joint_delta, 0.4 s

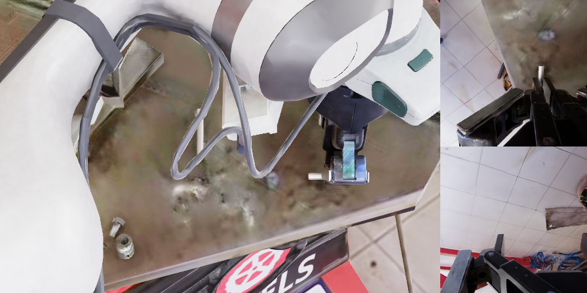R joints -1 -63 -9 -159 -5 126 -6, 351 -437 -99, 49 1 -87, 0 100 1, 88. L joints 13 1 -27 -79 0 82 44, 529 249 29, 1 -1 -100, 85 52 1, 8. Camera 13 55 810, 50 31 -81, 53 -85 1

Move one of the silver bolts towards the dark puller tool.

L506452515457480495301492
